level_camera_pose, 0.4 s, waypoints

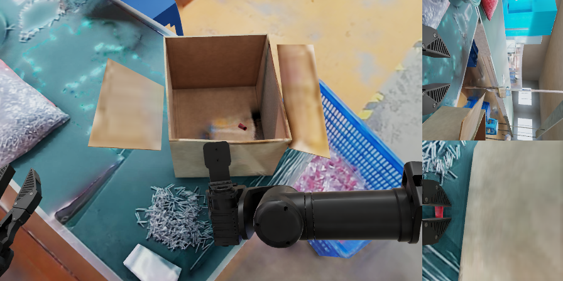R 42 842 263, -1 90 43, 99 -5 13, 18. L -328 625 224, 17 15 97, 98 -2 -17, 40. Camera 863, 1 90 43, 100 -2 0
R511711316499590543599495513018 L418656306517515597598498483040

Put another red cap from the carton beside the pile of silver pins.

R510703315499590543599495513030 L418656306517514597598498483040
